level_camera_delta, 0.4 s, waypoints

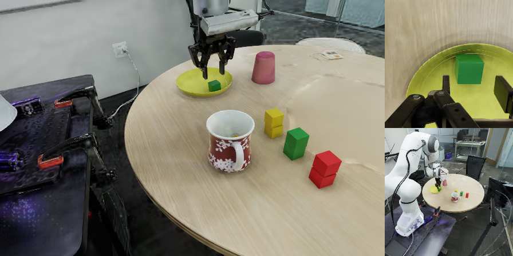R 37 312 667, -1 100 0, -93 0 -38, 52. Camera 375, -5 61 79, 100 9 0

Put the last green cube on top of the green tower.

R501537501500500500501
